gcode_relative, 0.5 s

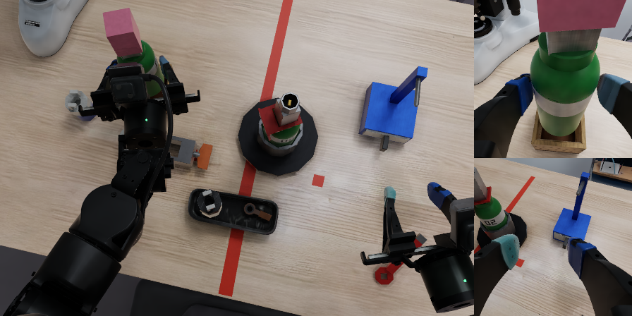R 245 -188 211, 83 30 -47, 33 -94 0, 47. L 371 207 140, 88 31 -35, 33 -94 -1, 54. Camera 128 11 821, 19 4 -98, 19 -98 0

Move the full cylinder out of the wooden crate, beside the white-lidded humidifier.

T1 G91 G1 X0.0 Y0.0 Z0.0 A0.0 B0.0 C0.0 S47.0
T2 G91 G1 X0.4 Y-1.1 Z-0.3 A-0.2 B-0.1 C0.0 S13.0
